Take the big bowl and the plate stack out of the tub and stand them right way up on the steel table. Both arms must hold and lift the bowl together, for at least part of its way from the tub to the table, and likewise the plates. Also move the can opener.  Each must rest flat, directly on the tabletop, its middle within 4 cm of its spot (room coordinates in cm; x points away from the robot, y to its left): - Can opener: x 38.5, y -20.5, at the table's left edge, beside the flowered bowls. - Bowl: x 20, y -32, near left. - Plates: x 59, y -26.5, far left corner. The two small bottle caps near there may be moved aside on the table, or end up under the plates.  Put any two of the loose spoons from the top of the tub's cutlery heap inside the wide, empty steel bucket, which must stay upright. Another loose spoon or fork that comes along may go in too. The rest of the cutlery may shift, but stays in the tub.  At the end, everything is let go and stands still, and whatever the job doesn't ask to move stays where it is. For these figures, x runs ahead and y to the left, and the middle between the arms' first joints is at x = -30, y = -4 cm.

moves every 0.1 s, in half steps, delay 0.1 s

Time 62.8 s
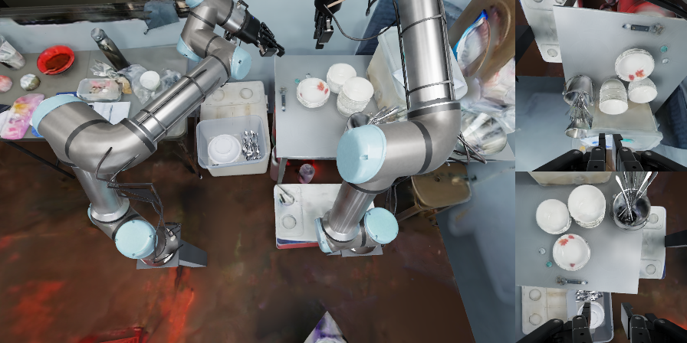C568 R544655427500600499505499400040 L517666428575566504491504600012

L496698572458452526500
L488738581451442531500
L489694563460452525500
L481720564456444528500
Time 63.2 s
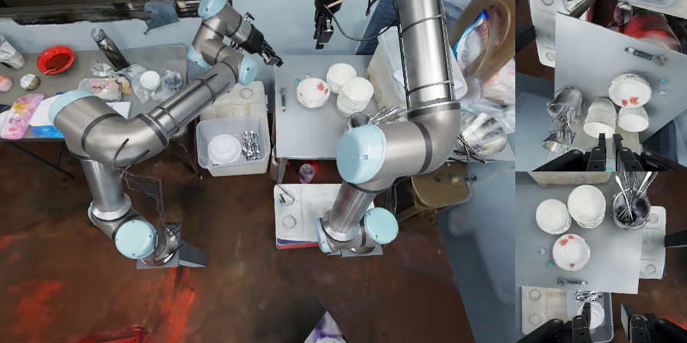C568 R544655427500600499505499400040 L517690436566575506471519594012

L469744564455438532500
L472700550464448527500
L460732552461440531500
L447758548458432536500
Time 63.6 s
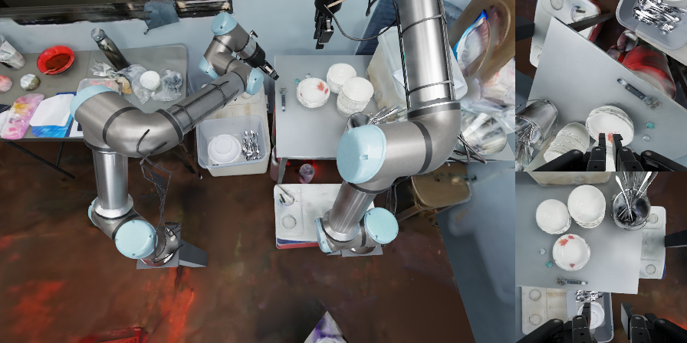C568 R544655427500600499505499400040 L514715443556583506448529580012

L454710537467444530500
L441740533465434534500
L428760527464428537500
L438710519473442529500
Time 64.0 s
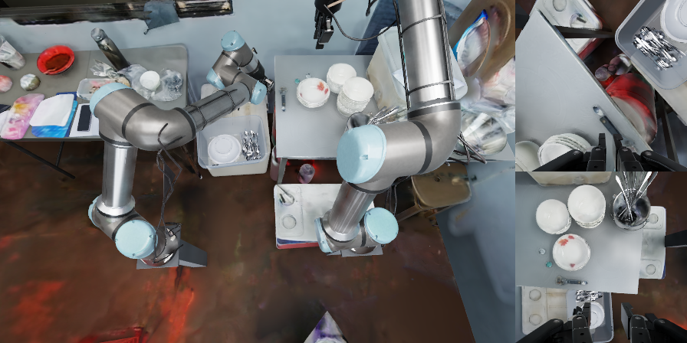C568 R544655427500600499505499400040 L508743448542591506425531559012

L425730513471436533500
L414740507474432537500
L427690503479446530500
L416702496482440534500
